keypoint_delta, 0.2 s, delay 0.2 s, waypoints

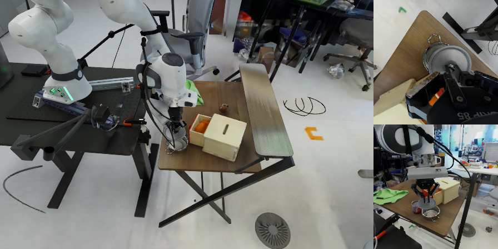R -52 721 621, -2 100 0, -61 -1 79, 17. Camera 822, 0 74 67, 100 0 0

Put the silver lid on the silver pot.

R500506484494500514514500486
